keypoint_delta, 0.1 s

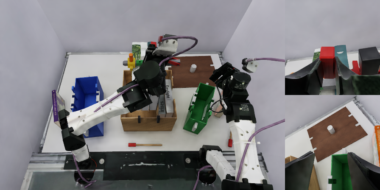R 359 616 473, 27 25 93, 88 33 -35, 56. L 37 459 473, 0 -12 99, 98 20 2, 20. Camera 944, 0 86 51, 100 0 0

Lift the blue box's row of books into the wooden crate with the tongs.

R521521502501536491497518491 L493496498483495499522503500
